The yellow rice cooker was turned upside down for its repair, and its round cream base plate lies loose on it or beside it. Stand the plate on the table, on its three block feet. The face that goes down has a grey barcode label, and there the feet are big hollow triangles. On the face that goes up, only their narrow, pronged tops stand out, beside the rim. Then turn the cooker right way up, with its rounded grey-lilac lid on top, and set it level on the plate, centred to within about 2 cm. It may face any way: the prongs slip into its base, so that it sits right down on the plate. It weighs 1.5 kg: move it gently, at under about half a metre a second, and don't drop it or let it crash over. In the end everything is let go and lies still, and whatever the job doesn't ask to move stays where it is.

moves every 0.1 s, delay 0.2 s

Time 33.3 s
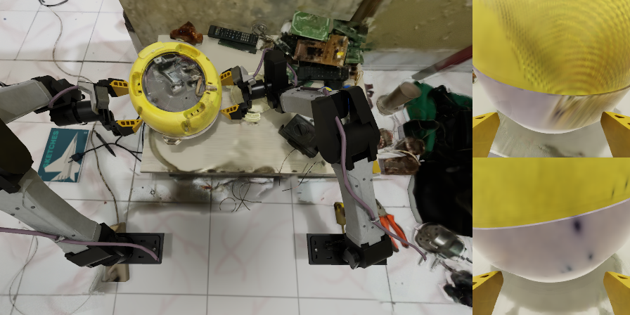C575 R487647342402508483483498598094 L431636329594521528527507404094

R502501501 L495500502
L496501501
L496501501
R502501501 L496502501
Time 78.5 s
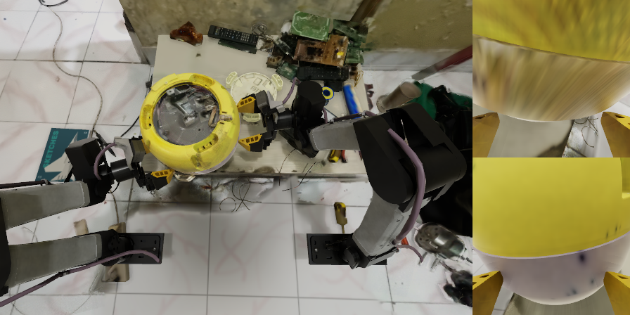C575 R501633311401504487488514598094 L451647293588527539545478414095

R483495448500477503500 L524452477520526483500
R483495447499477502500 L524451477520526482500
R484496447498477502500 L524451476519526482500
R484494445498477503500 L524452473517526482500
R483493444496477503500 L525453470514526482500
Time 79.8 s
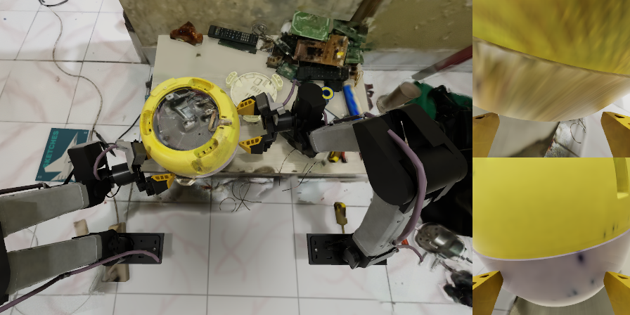C575 R501633309401503486486513598094 L452648290589529536544470415094

R487525454485483497500 L517473485509514486500
R488527459484486496500 L514479487506512489500
R490527467484489496500 L510486490503509493500
R491525475484493496500 L506492493502506496500
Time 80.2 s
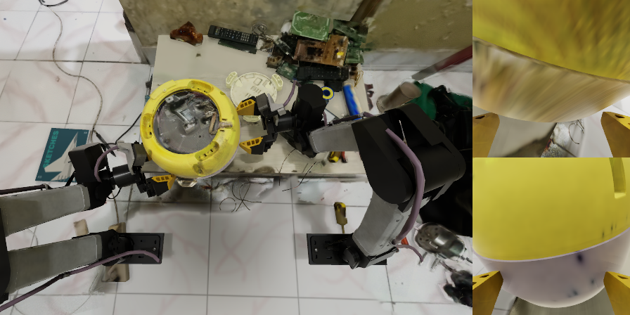C575 R501633309401503485486512598094 L453648289589527537544469416094

R493523482485496496500 L503494497502504498500
R495521488485499495500 L499498500502501500500
R496517492487501496500 L497499502502500501500
R498513496490502497500 L496501503502499502500
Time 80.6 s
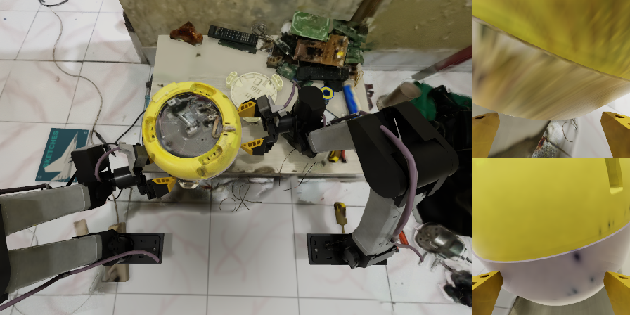C575 R502635309401502484484516597094 L453649287590528534542465416094

R502513498491503497500 L493498504503498501500
R507512500492504497500 L491496504504497501500
R507512501495503497500 L488492505507496499500
R507511502497502498500 L487487506511497498500
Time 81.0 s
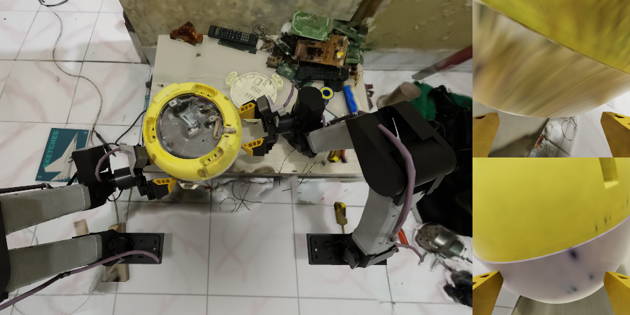C575 R502636308401503483484519597094 L453649287589529534543464417094

R506508503503501499500 L489482506514499497500
R504505504506500500500 L492478505517502496500
R502501506510499501500 L493475506519504496500
R500498508512498502500 L494474508521505497500
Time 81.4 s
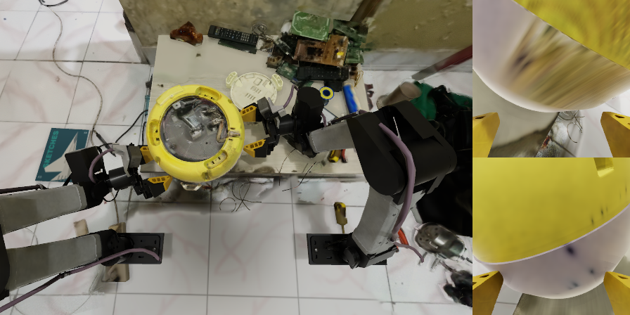C575 R503639308402504481483523596094 L450647289589525539545469417094

R500499507510500502500 L495478507517504498500
R499498505511500503500 L496480506516504498500
R499500504508500502500 L496481505515503498500
R499501504506499501500 L496481506515503498500
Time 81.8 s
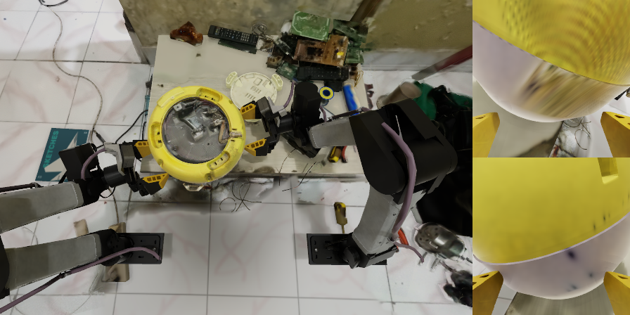C575 R503639309402503478479514597094 L449643290591517538541479411094

R499500504505500501500 L497485505511502499500
R498499503507500501500 L497485505511503499500
R498500503506500501500 L496484505512503499500
R498500503506500501500 L496484505513503499500
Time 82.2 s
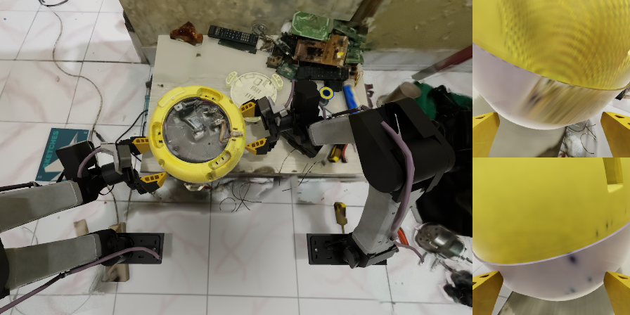C575 R503638310403503476477510597094 L449640291592513537539485409094

R497499502506500501500 L496486504512502499500
R497500502504500501500 L496487504510502499500
R498501501 L496489503508501499500
R498501501 L496491503507501499500
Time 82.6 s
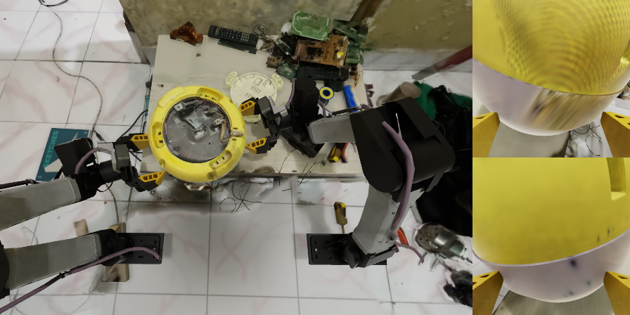C575 R503638310403502475475505597094 L449638292593510535536492407094

R498502501 L497492502505500499500
R498501501 L496493503505500499500
R498501501 L496493503504500499500
R498501501 L497494502503500499500
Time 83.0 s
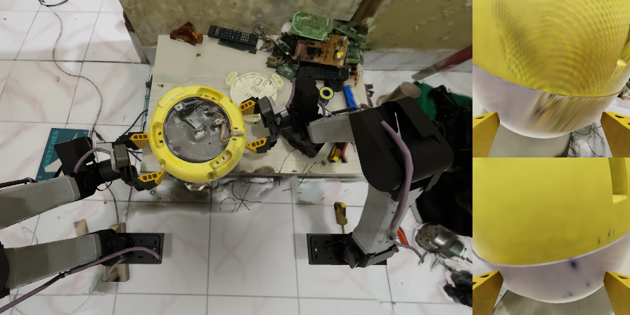C575 R503638310403502475475503597094 L448637293593509535536494407094

R498501500 L499496501
R498501500 L499498500
R498501501
R498501501
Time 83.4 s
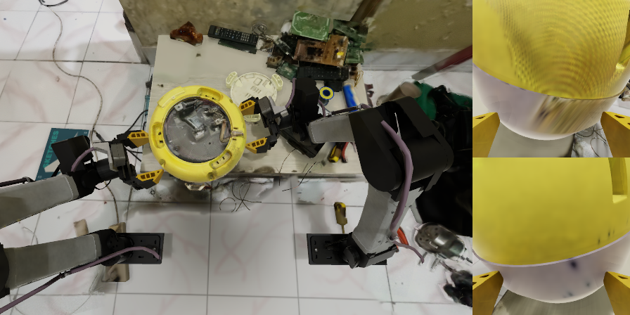C575 R503638310403502475475503597094 L448636293593507535535496407094

R498501501
R498501500
R498501500
R498502499 L502500502501500501500
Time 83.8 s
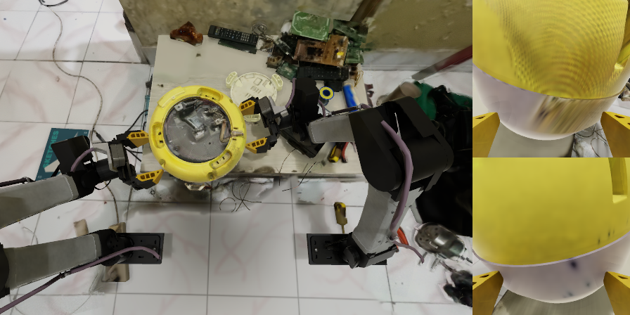C575 R503638310403502475475503597094 L448636293593507535535496407094

R497502497 L503500504502501501500
R497502494501501500500 L506502503501502501500
R497503491500501500500 L509505502497503500500
R498506488497501499500 L512507500496504500500
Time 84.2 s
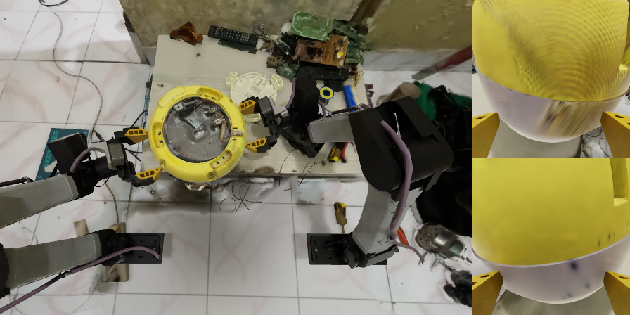C575 R503637310403502474474498597094 L447634295593506536536506407094

R498509486494501498500 L513508500495503500500
R497508486491500498500 L513506502493503499500
R494505486489498498500 L513508502486501498500
R492502490482497496500 L511507506477500496500
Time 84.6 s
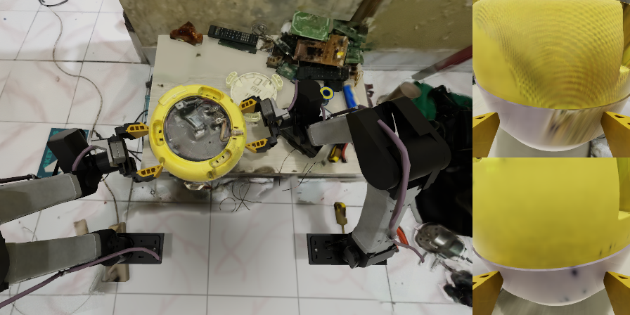C575 R504637310403501476476493597094 L449633297595503532531512406094

R491501493476496494500 L511505509472500495500
R489499498472495493500 L510501516470500494500
R487498502470495492500 L509497522470500494500
R486499503469495492500 L508497525468501494500
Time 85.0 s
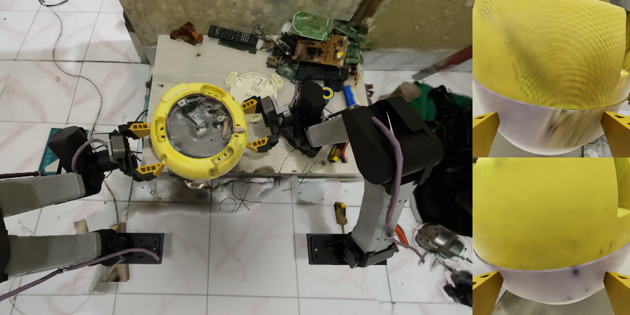C575 R504637312403500476476507597094 L450632298596503530530494405094

R485502502468494492500 L509499525467501493500
R485505502468495492500 L510503525469501493500
R484508502467495491500 L511506524468501493500
R483511504466495491500 L512509525466501493500
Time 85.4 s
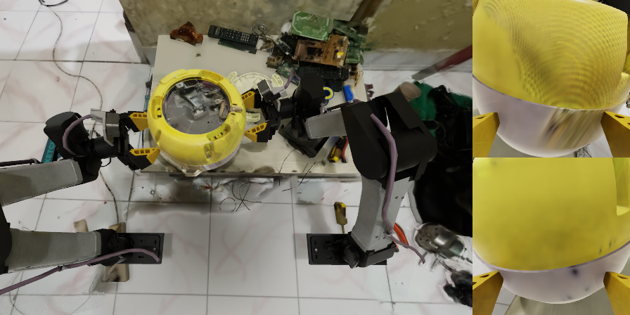C575 R503634318403499475476529593094 L449628306596502528528471409094

R482513504465496491500 L513512524465501493500
R482514503465496491500 L514514523465501493500
R482513503464496490500 L515514522466501493500
R481511503463496490500 L516513521465500493500
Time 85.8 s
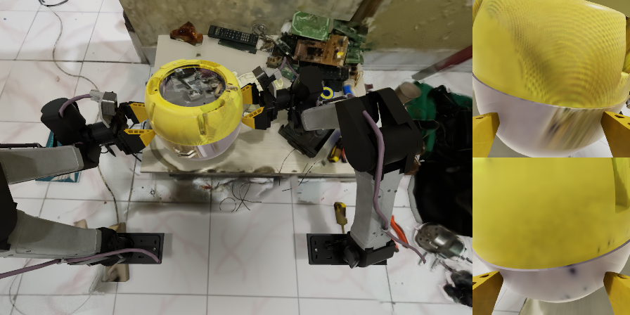C575 R501633325403498476478551583094 L447627315596502528525448418094

R480509503464496491500 L516511520465500493500
R479507504466496491500 L516511520465500493500
R478505504466496491500 L517509521467501492500
R477503504468495492500 L517508520468501492500
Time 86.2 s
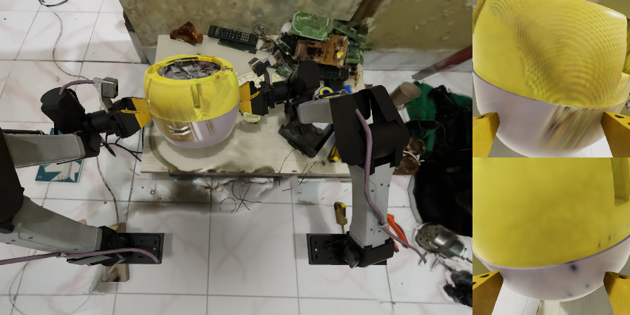C575 R500633332403497477482573566094 L445627323595504530523427436094

R477501503471494492500 L518507518468501491500
R476499503472492492500 L518505515470501491500
R475496502474492493500 L518503514471502490500
R475497504474492493500 L518504515472500490500
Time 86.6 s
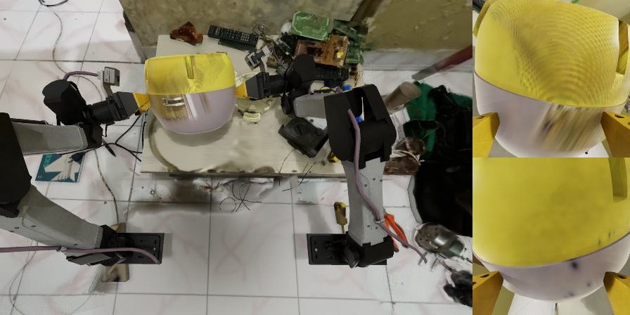C575 R498634340402497479488590541094 L443628332593505537522412459094

R474498505474492492500 L519505516473499490500
R473499505476493493500 L519505514475498491500
R474500502480494494500 L521503511479499492500
R476500498484494495500 L522502508482500493500
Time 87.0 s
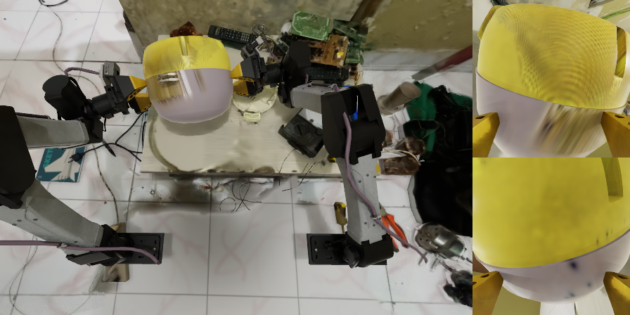C575 R496634348402497479493599516094 L440630339589507545516403483094

R477501493489494497500 L523502505487502495500
R478503491491494497500 L524502503489502496500
R478504491492495497500 L525502502490503496500
R477504492492495497500 L525501502490502497500
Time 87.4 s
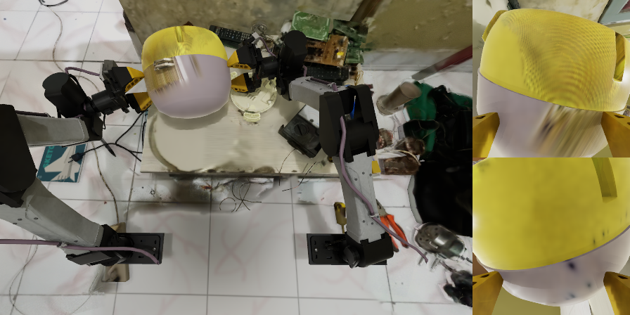C575 R495633352402497479497600502094 L439630342587509549512401496094

R478504492494495498500 L526501502491502497500
R478505490496495499500 L527501501492503498500
R478506489496495499500 L528501499493503498500
R478506490495495498500 L528500498494504498500
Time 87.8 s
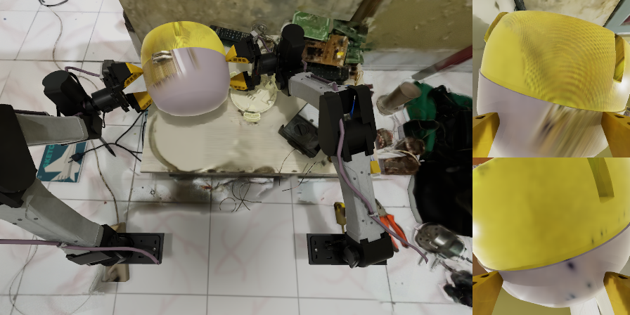C575 R494632355402498479499600494094 L439630344585511552510401504094

R479506488496495499500 L529500496495505498500
R479505486499495500500 L529500495496506499500
R480506484499494500500 L530500494497507499500
R480505484498494499500 L530500493498507499500
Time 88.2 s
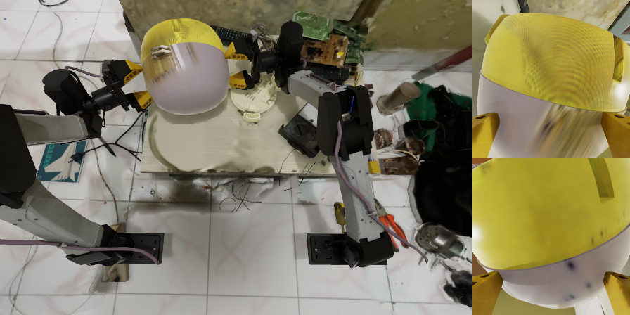C575 R494632356402498480499600492094 L438630346583512554509401509094

R480505483498494499500 L530500492499507499500
R480505483499494500500 L530500492499508499500
R480505482500494500500 L530500492499508499500
R480505482499494500500 L530500491499508499500
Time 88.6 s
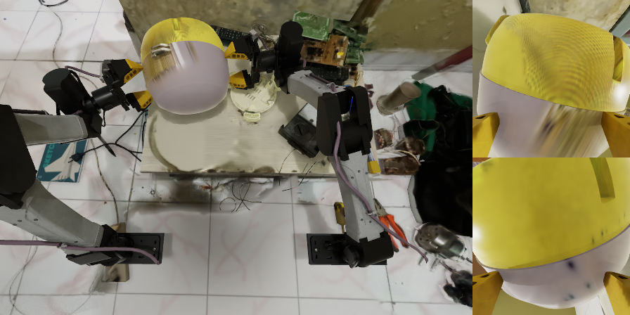C575 R493632357402498480500600490094 L438630346583513554508401510094

R480505482499494499500 L530500491499508499500
R480505482499494499500 L530500491499508499500
R480505482500494500500 L530500491499508499500
R481505480500493500500 L530500491500508499500
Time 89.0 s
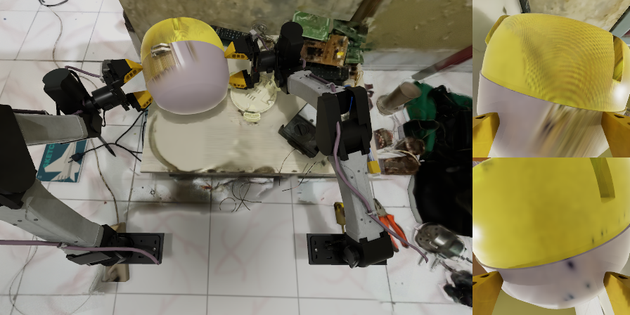C575 R493633358402498481500599490094 L438630346583513554508401510094

R481505479499493500500 L530500491500508500500
R481505479499493500500 L530500491500508499500
R481505479499493499500 L530500491500509499500
R481505479498493499500 L530500491499509499500
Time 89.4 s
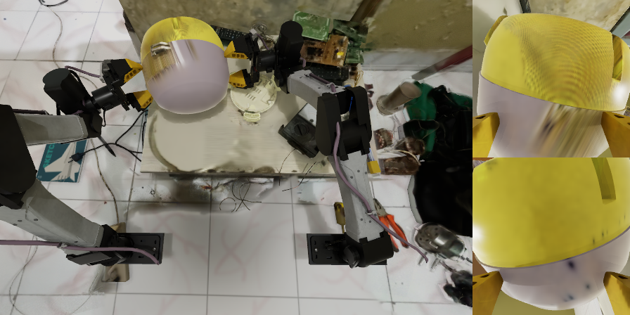C575 R493633358402498481499600491094 L438630346583513555508401510094

R481504479499493500500 L530500490499509499500
R481504478499492500500 L530500490500509499500
R482505477498492499500 L530500490499509499500
R482505477498492499500 L530500490499509499500
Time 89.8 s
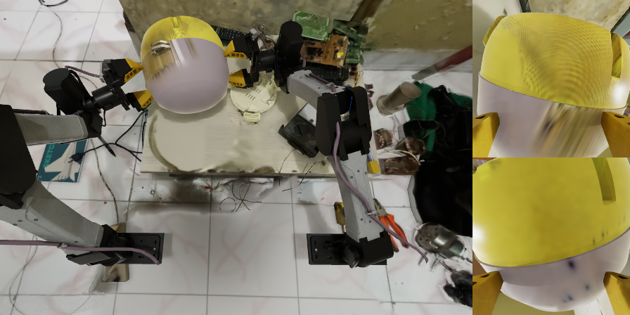C575 R493633358402498482499600492094 L438630347582513555509401510094

R482504477498492499500 L530500490499509499500
R482504477498492499500 L530500490500509499500
R482504477498492499500 L530500490499509499500
R482504477499491500500 L530500490499509499500
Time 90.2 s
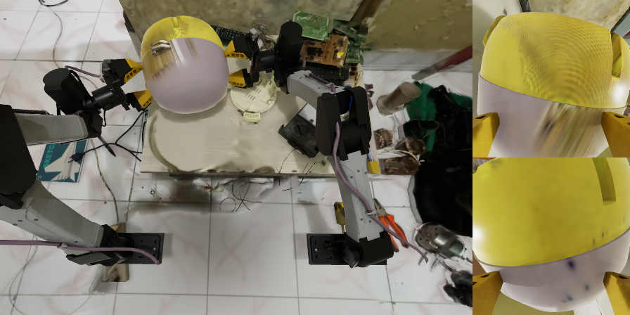C575 R493633358402498483499600492094 L438630347582513555509401510094

R482504476499491500500 L530500490499509499500
R482505476498491499500 L530500490500509499500
R482505477497491499500 L530500490500509499500
R482504477498491499500 L530500490499509499500
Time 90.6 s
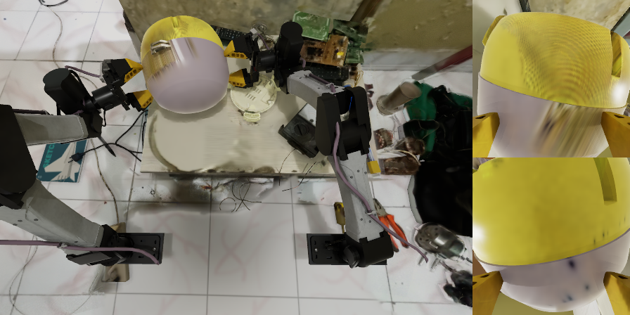C575 R493633359402498483499600492094 L438630347582513555509401510094

R482504476498491499500 L530500490499509499500
R486505479498492500500 L526500491500508499500
R490507482498493500500 L522499493500506500500
R495509486497495500500 L516499495500504500500
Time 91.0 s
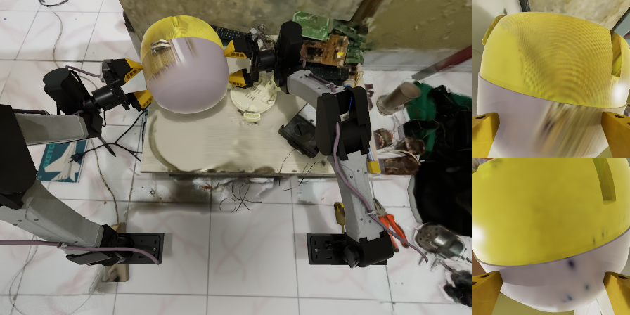C575 R493633359402498483499600492094 L438630347582513555509401510094

R501511491495496499500 L510498498500502500500
R505512493494497499500 L506498498
R509513495494497499500 L501498499500500501500
R511513496497497499500 L499498499504501502500
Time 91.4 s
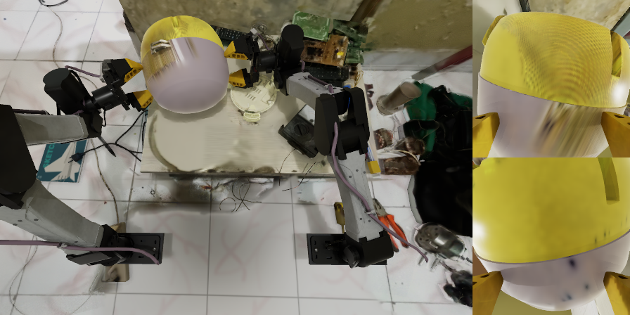C575 R493633358402496482497600494094 L438630347582513555509401510094

R513514498500497499500 L496498499509501504500
R514513500513498501500 L493501501518503509500
R515513503524499504500 L489506502526504514500
R515513503534499506500 L488513504531505517500
